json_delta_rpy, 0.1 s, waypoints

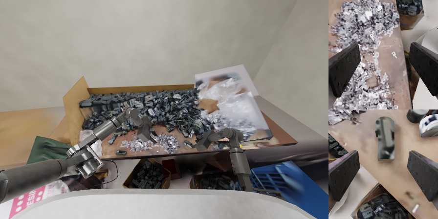R 578 -246 73, 33 38 -86, 76 -65 1, 59. L 580 71 137, -1 -50 -86, -100 1 0, 58. Base. Camera 58 1 858, 77 0 -64, 1 -100 1

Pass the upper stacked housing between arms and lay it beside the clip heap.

{"right": {"position": {"x": 0.3, "y": -1.0, "z": 3.0}, "rotation": {"roll": 0.0, "pitch": 0.2, "yaw": -0.8}}, "left": {"position": {"x": 0.1, "y": -0.3, "z": -1.0}, "rotation": {"roll": 0.3, "pitch": 0.1, "yaw": 0.9}}}
